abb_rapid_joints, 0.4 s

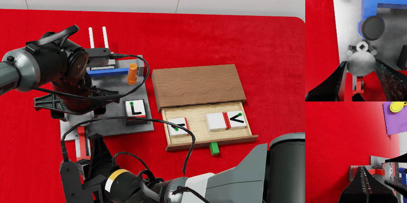R joints 70 111 -38 38 -30 -85, 211 41 34, 54 54 -65, 72 11 69, 0. L joints -39 119 -83 -2 55 -41, 324 45 44, 6 2 -100, 7 -100 -2, 55. Camera 4 4 690, 46 -17 -87, -11 -99 13
T_ROB_R: MoveAbsJ [69.9,111.2,-38.3,38.4,-30.4,-84.5], vmax, fine, tool0;
T_ROB_R: g_MoveTo 0.0;
T_ROB_L: MoveAbsJ [-38.7,118.7,-82.7,-2.2,55.2,-41.4], vmax, fine, tool0;
T_ROB_L: g_MoveTo 55.5;

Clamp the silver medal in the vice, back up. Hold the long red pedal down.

T_ROB_L: MoveAbsJ [-38.4,118.5,-82.2,-2.7,54.7,-40.9], vmax, fine, tool0;
T_ROB_L: g_MoveTo 74.2;
